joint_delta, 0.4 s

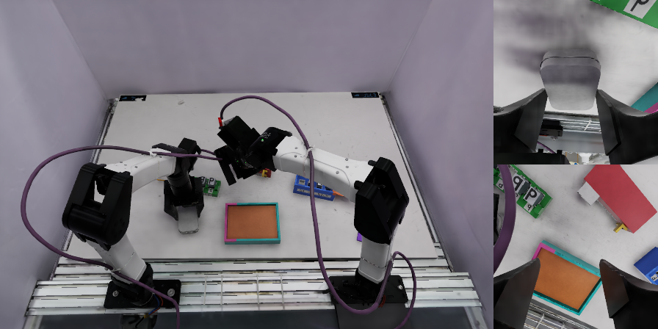R joints 51 106 92 -44 12 19, 299 29 154, 49 27 -83, 48 -88 0, 74. L joints -21 98 59 -53 -1 -29, 227 202 34, -2 2 -100, 14 -99 -3, 63. Camera -172 7 881, 56 1 -83, -2 -100 -2

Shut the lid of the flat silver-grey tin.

R501505503500503502500 L496520508511473493494
